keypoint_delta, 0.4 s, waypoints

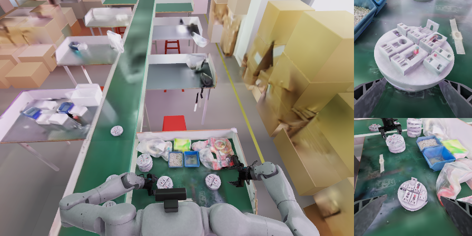R 322 1050 409, -71 67 20, 27 0 96, 83. L -132 1207 397, 69 71 14, 20 0 -98, 77. Camera 1223, 0 76 65, 100 1 0

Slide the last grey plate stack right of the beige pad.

R500500500502500504499500496 L530500501499500502501500494
